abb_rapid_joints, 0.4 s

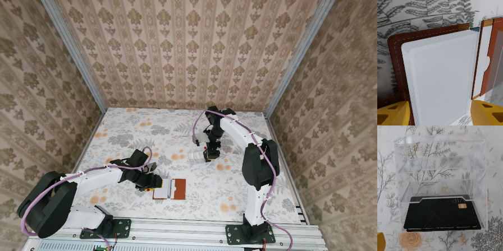R joints 17 113 99 -73 -12 -75, 352 -133 113, -3 22 -98, 99 12 -1, 92. L joints -32 78 33 -28 30 -33, 175 116 31, -2 -56 -83, 1 -83 56, 48. Camera -116 -40 837, 65 1 -76, 3 -100 1
T_ROB_R: MoveAbsJ [17.4,113.4,99.4,-72.7,-11.8,-75.3], vmax, fine, tool0;
T_ROB_R: g_MoveTo 92.1;
T_ROB_L: MoveAbsJ [-31.5,78.5,33.2,-27.6,30.3,-32.8], vmax, fine, tool0;
T_ROB_L: g_MoveTo 47.7;

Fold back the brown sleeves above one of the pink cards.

T_ROB_R: g_MoveTo 93.2;
T_ROB_L: MoveAbsJ [-32.3,78.6,34.0,-27.2,29.6,-34.2], vmax, fine, tool0;
T_ROB_L: g_MoveTo 48.1;
